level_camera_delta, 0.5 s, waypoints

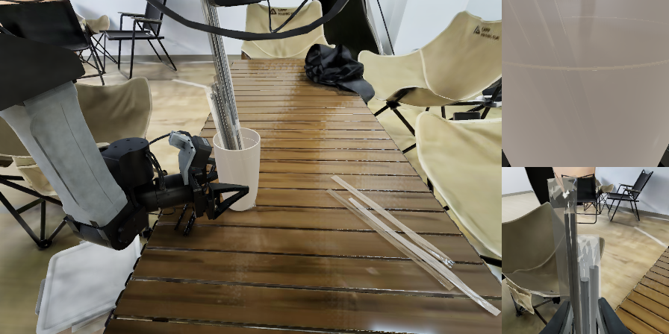R -55 1 421, -63 9 77, 78 -1 63, 18. L -41 316 396, 91 9 40, 40 -2 -92, 77. Camera 387, -1 59 81, 100 2 0

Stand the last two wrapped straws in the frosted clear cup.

R508545493502500501499 L500499500499500500499
